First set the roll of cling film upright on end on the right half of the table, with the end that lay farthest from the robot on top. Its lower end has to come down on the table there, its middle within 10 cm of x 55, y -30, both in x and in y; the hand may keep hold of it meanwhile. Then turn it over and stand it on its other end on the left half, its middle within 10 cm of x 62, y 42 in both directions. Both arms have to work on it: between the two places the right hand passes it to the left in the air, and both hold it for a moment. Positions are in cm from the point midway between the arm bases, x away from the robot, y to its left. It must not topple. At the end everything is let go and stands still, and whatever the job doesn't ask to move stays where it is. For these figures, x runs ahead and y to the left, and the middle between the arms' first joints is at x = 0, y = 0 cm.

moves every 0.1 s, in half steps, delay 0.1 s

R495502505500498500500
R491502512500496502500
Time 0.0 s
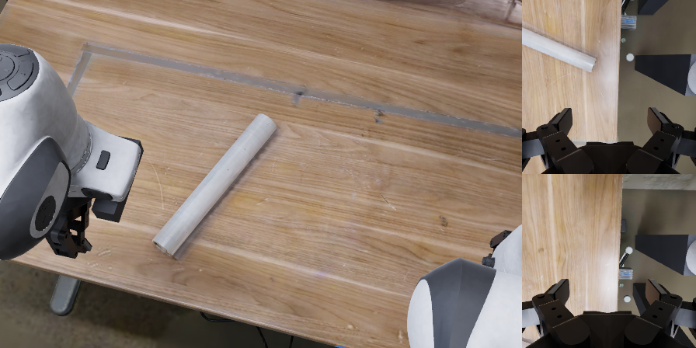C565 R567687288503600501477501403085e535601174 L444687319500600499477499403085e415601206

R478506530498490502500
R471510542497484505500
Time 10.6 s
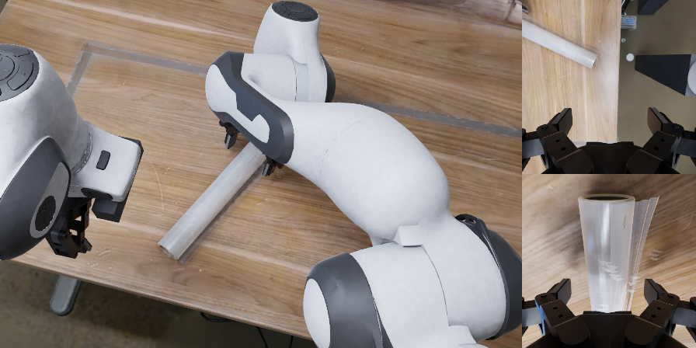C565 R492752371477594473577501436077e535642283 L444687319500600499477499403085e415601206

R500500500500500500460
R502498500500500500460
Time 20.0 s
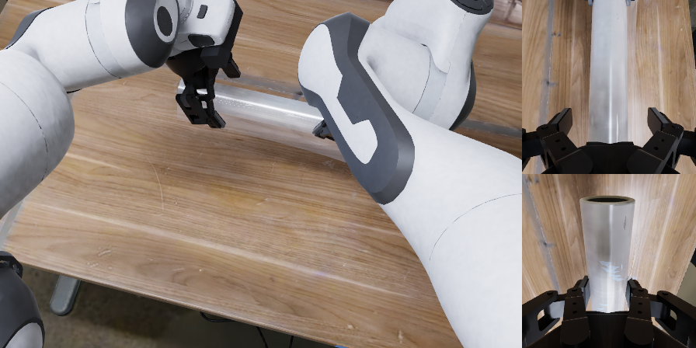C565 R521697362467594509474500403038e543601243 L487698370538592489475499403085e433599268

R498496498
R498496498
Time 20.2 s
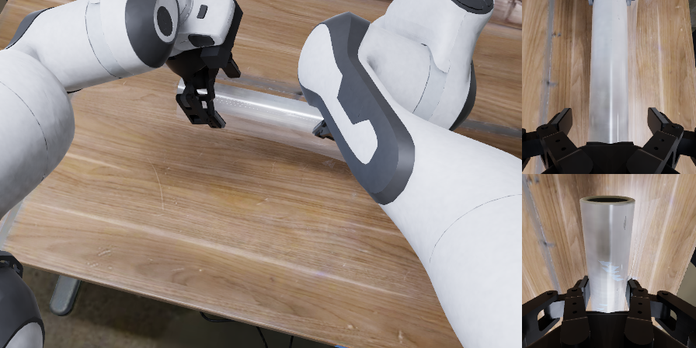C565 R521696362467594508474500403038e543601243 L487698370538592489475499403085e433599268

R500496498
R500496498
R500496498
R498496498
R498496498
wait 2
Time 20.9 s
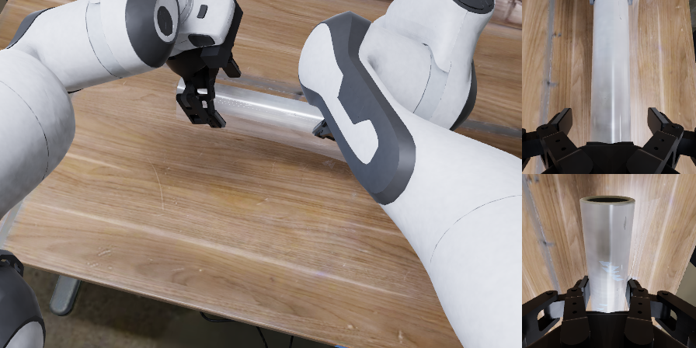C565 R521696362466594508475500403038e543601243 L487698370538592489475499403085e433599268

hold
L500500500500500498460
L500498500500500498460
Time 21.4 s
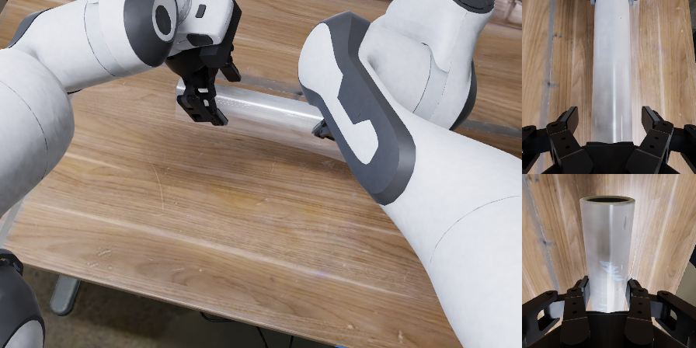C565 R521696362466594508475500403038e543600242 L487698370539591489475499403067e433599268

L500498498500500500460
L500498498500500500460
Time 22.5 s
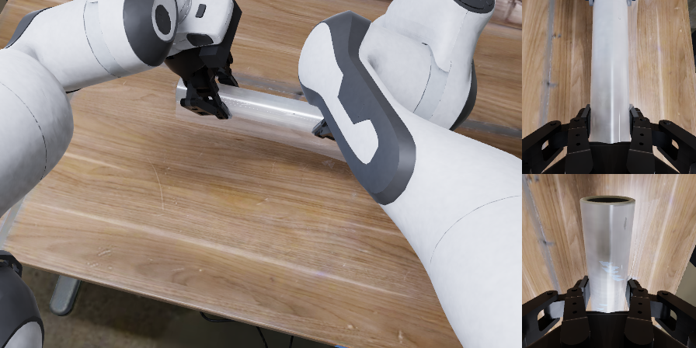C565 R521696362466594508475500403038e543600242 L487697370539592489475499403038e433599268

R502500500500500500540
R502500500500500500540
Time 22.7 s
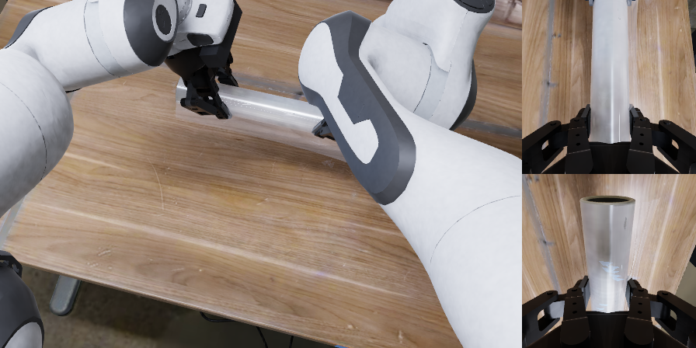C565 R521696362466594508475499403042e543600242 L487697370538592489475499403038e433599268

R502498502502502500539
R507492503502502500531 L492496502503500503490
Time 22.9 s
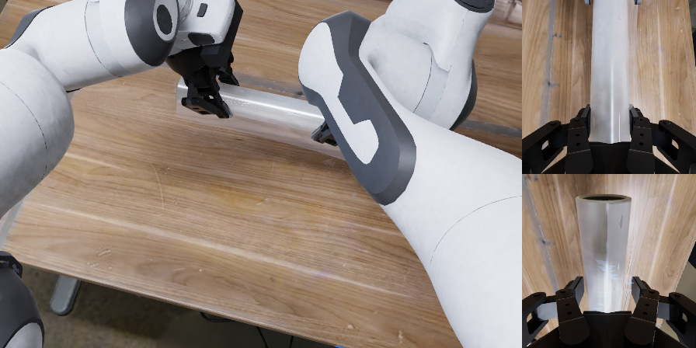C565 R521696361466594508475499403059e543600242 L487697370538592489475499403038e433599268

R509486502502502500522 L487490505504500509490
R518466498500502500513 L468472511507502523490
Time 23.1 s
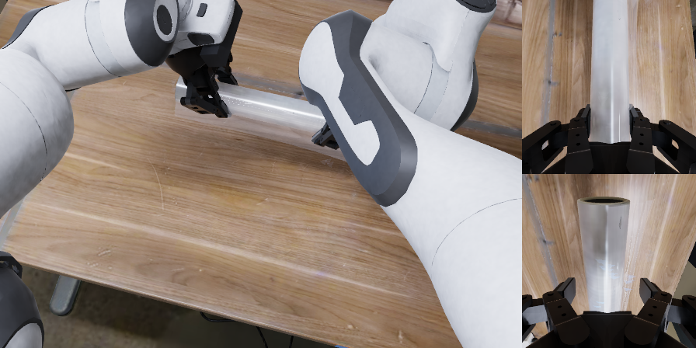C565 R521695361466594509475500403076e543600242 L486697371537593491475500403038e433599267

R525452494 L455458517512504534490
R541436489 L431446528515504548490
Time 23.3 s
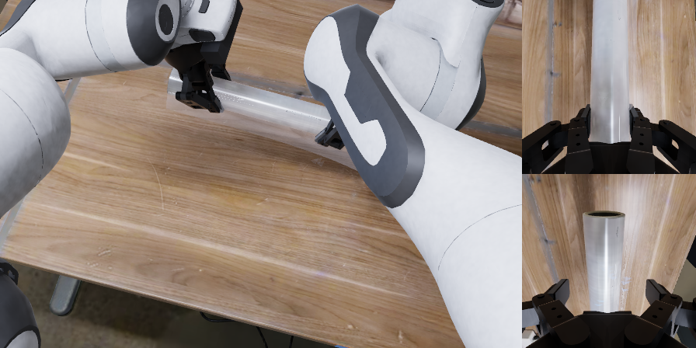C565 R522691361466594509475500403085e543599240 L483694372527596494474501403038e433598266

R547432483 L417446533519504555490
R556436475 L408456539520502559490
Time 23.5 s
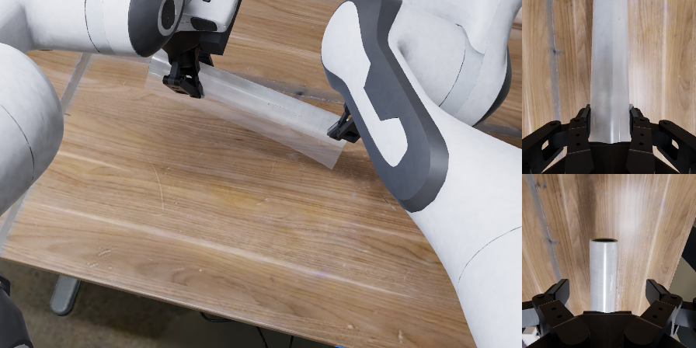C565 R527684359466594509475500403085e544598237 L475688376509600500472502404038e433598264

R559440472 L410462539519502557490
R555458473 L408476537517504558490
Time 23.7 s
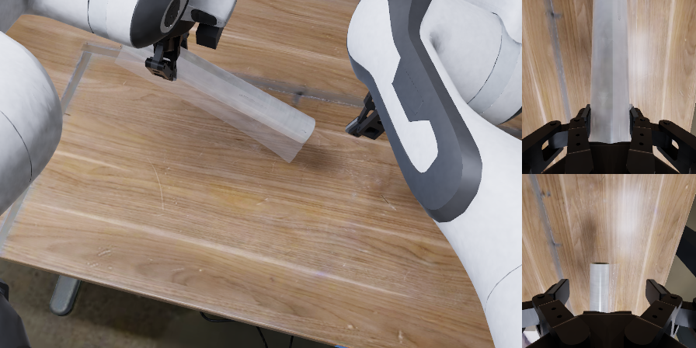C565 R532676356466594509475500403085e546597233 L465683380488599508470504405038e433598264

R548470477 L409480541519504557490
R532484487 L411496541519504557490
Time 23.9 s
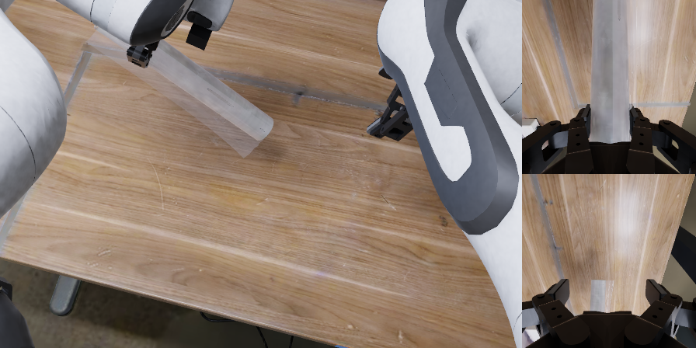C565 R538672353466594508475499403085e547596230 L455681384467593515468503405038e433598264

R521492491 L410504539519504557490
R510498498 L408520539521504557490
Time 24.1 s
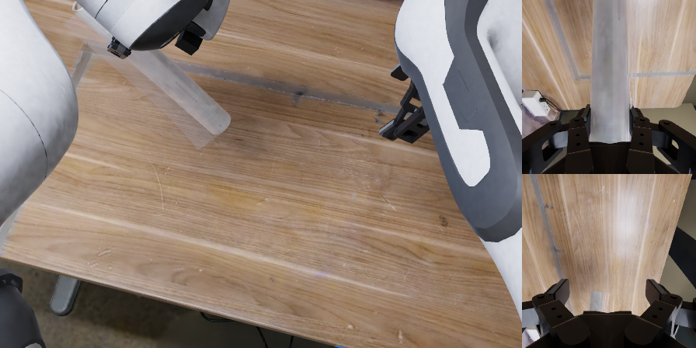C565 R540670352466594508475499403085e547595228 L445680388448583522466503406038e435599266

R506502501 L409528541522506559490
R505502503 L418544537518506551490
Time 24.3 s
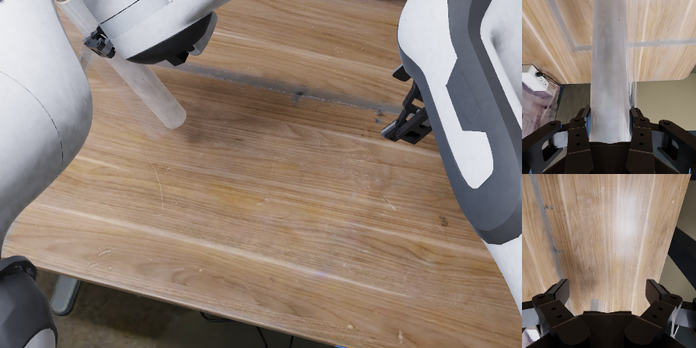C565 R540670351466594508475499403085e547595228 L435682393433568528463502407038e436600269

R505502503 L426552535516504544490
R505502503 L443546527511502530490
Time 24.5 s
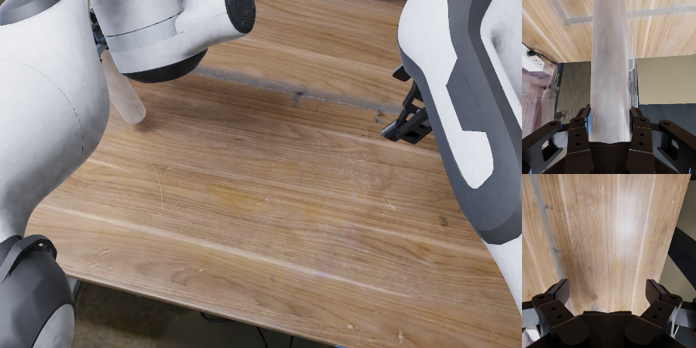C565 R541670351466594508475499403085e547595228 L427688396422553534461501408038e438602274

R505502503 L457538520509502523490
R502502502 L481522508504502509490
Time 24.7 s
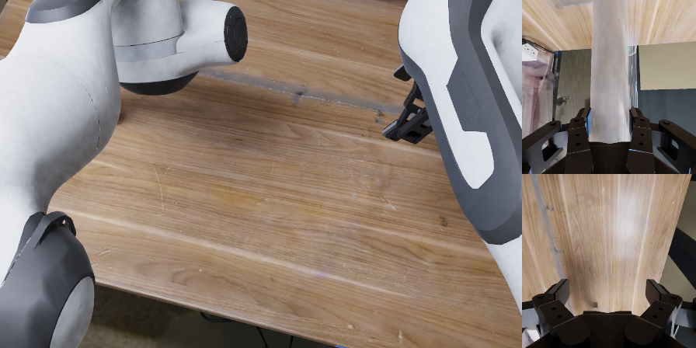C565 R541670351466594509475500403085e547595228 L421693399417543536461501408038e440605278

L492512502
hold
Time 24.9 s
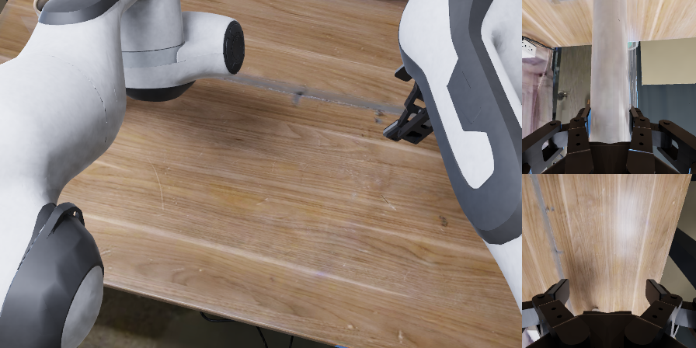C565 R541670351466594509474500403085e547595228 L420695400416540537460501408038e441606280

hold
hold
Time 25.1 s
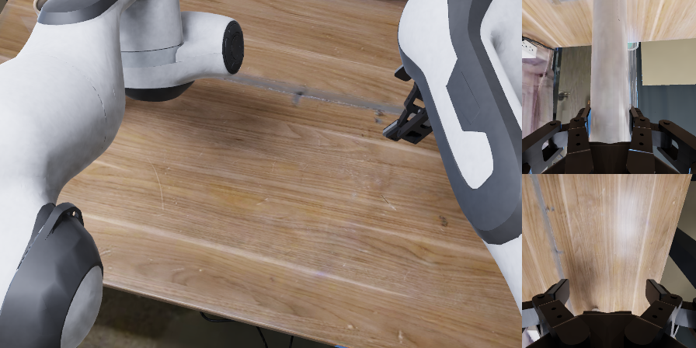C565 R541670351466594509474500403085e547595228 L419695400416540537460501408038e441606280

hold
L500512498
L500520498
L500524500
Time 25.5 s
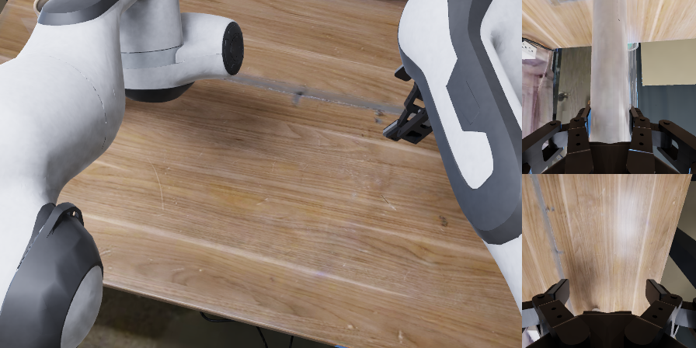C565 R541670351466594509474500403085e547595228 L419696400417541537460501408038e441606280

L500520502
L501512504
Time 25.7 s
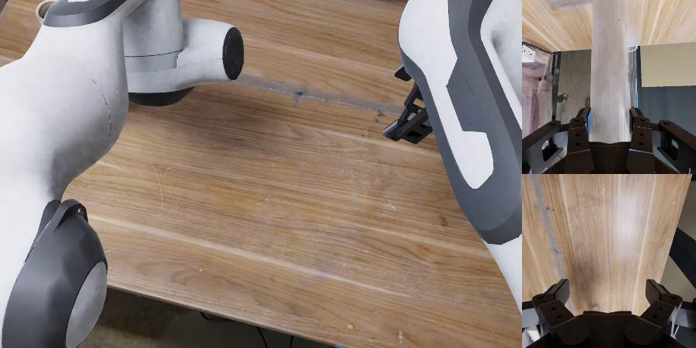C565 R541670351466594509474500403085e547595228 L419699400416541537460501408038e441607281

L500512502
L500512502
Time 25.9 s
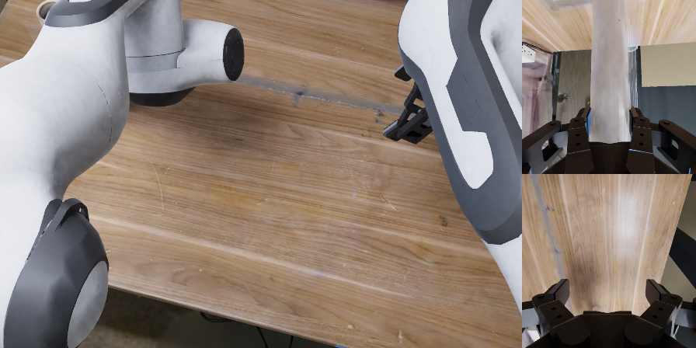C565 R541670351466594509474500403085e547595228 L419699400416540537460501408038e441607281

L500512502
L498512502
L500512502
L500512502
L500512502
L500512502
L500512502
L500512500
L500512500
L500512500
L500512500
L500512502
L500506500500500500540
L500502500500500500540
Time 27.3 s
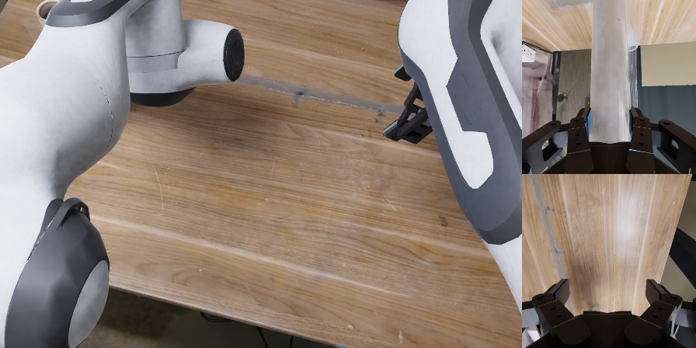C565 R541670351466594509474500403085e547595228 L419699400416540537460501408038e442607281

L500502500500500500540
L500498500500500500539
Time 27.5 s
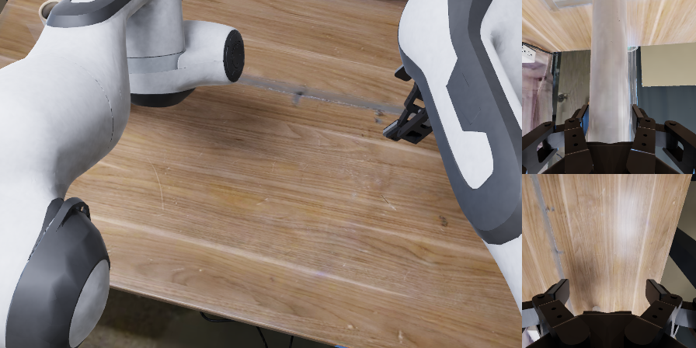C565 R541670351466594509474500403085e547595228 L419700400416540537460501408051e442607281

L508492498500500500530
L513490495500500500520
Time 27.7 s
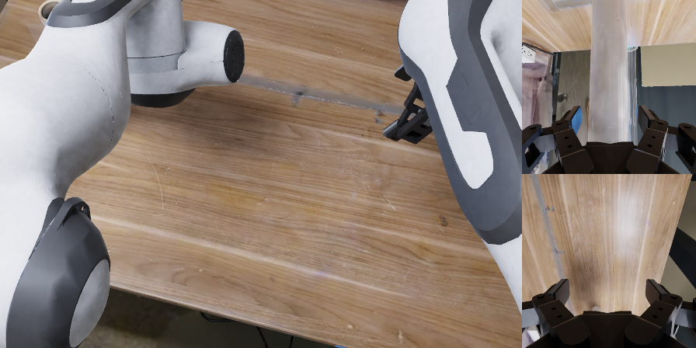C565 R541670351466594509474500403085e547595228 L420700400416540537460501408069e442607281

L532482487500498500511
L544478478
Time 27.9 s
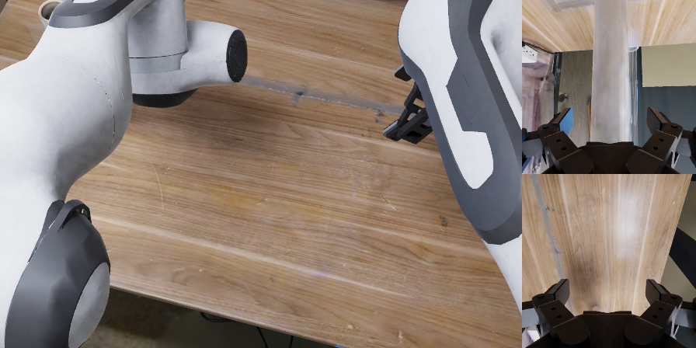C565 R541670351466594509474500403085e547595228 L421699399417541537460501409084e442607280

L561470472
L567468468
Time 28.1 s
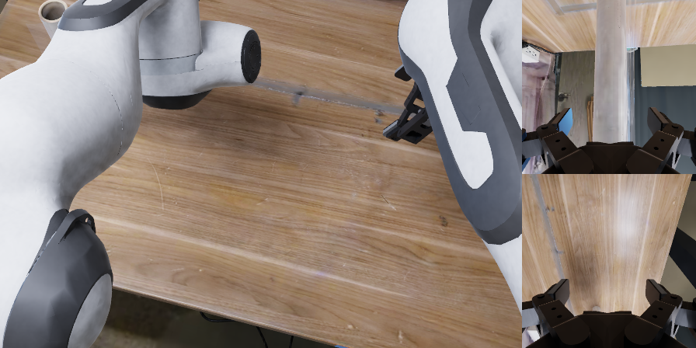C565 R541670351466594509474500403085e547595228 L427697397416540537460501408085e443606279

L559470470
L550476474
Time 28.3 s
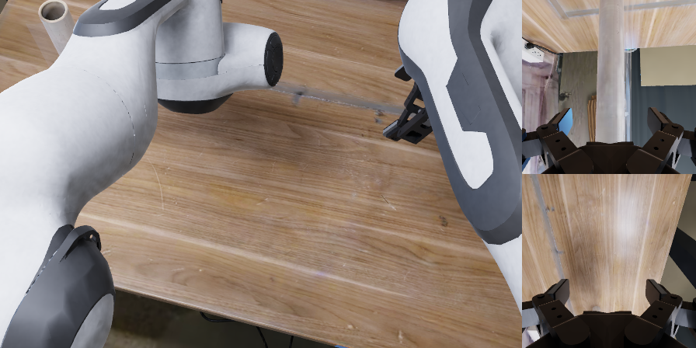C565 R541670351466594509474500403085e547595228 L434694394416540537460501408085e444605277

L529484483
L516488490
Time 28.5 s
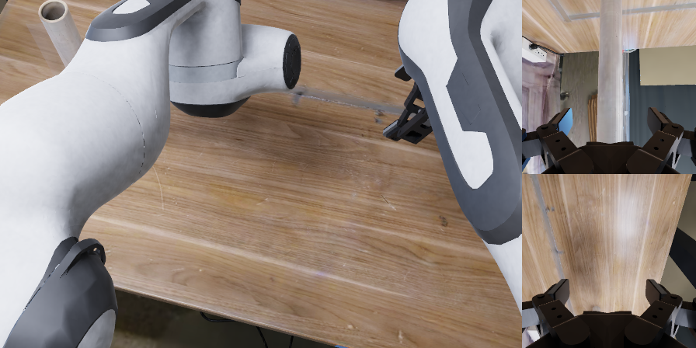C565 R541670351466594509474500403085e547595228 L439692391416540537460501408085e445605275

L505492497
L502496498
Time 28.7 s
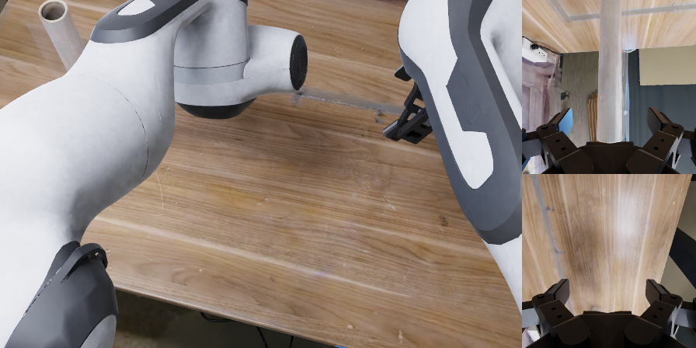C565 R541670351466594509474500403085e547595228 L440691391416540537460501408085e445605275

hold
hold
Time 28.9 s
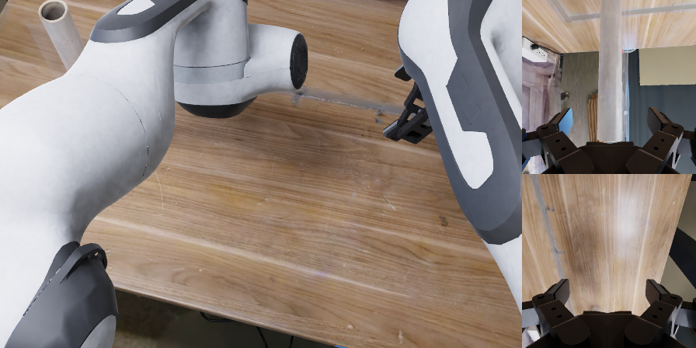C565 R541670351466594509474500403085e547595228 L440691391416540537460501408085e445605275

hold
hold
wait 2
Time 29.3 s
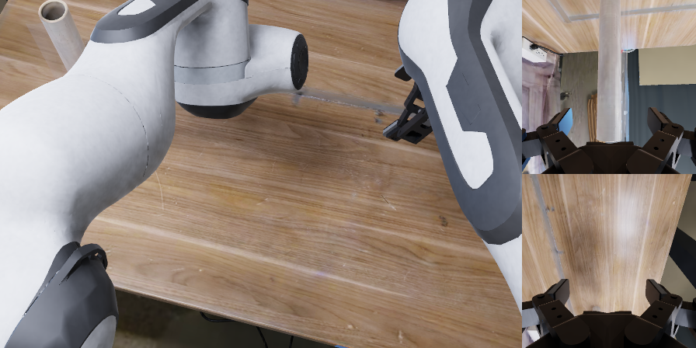C565 R541670351466594509474500403085e547595228 L440691391416540537460501408085e445605275

hold
hold
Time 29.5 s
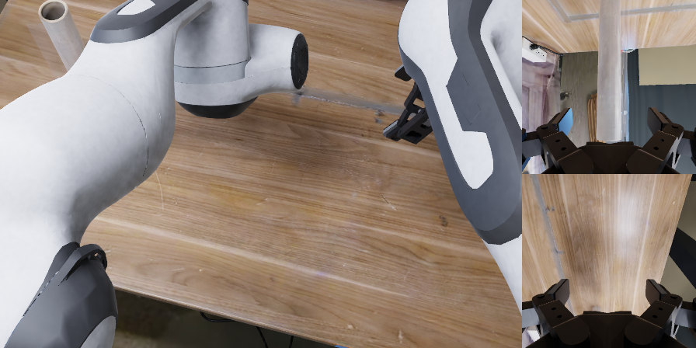C565 R541670351466594509474500403085e547595228 L440691391416540537460501408085e445605275

hold
hold
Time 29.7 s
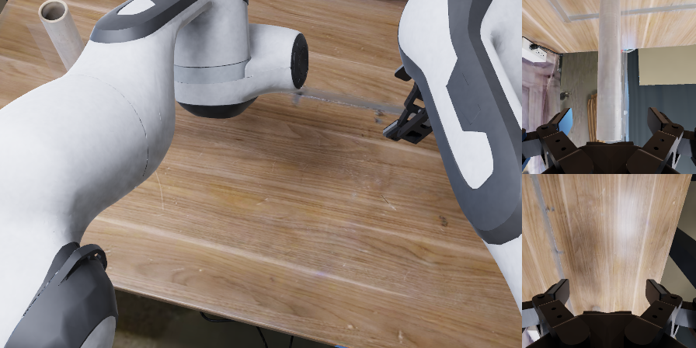C565 R541670351466594509474500403085e547595228 L440690391416540537460501408085e445605275

hold
hold
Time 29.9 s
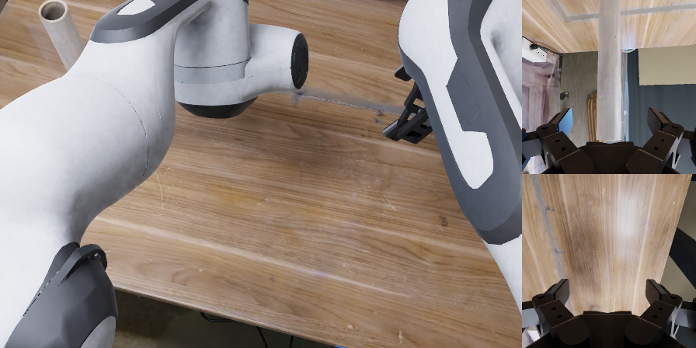C565 R541670351466594509474500403085e547595228 L440690391416540537460501408085e445605275

hold
hold
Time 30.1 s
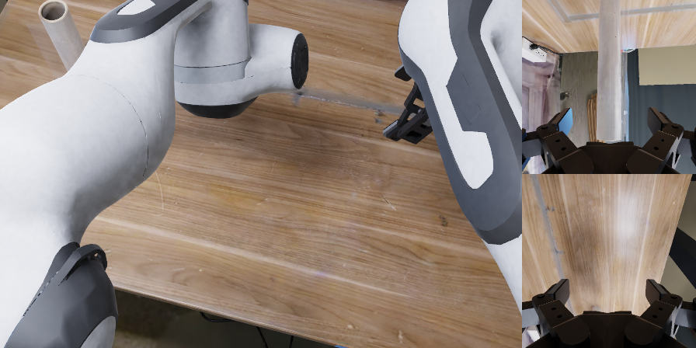C565 R541670351466594509474500403085e547595228 L440690391416540537460501408085e445605275

hold
hold
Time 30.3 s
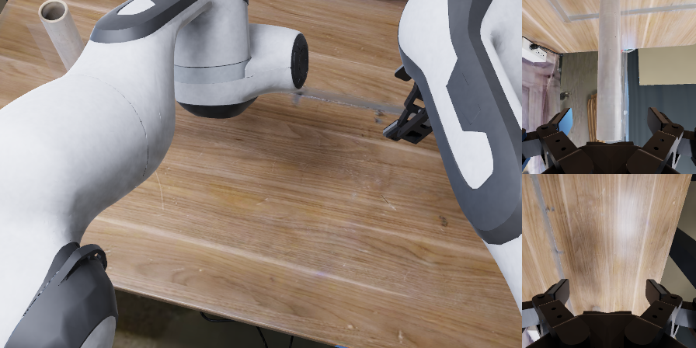C565 R541670351466594509474500403085e547595228 L440690391416540537460501408085e445605275

done
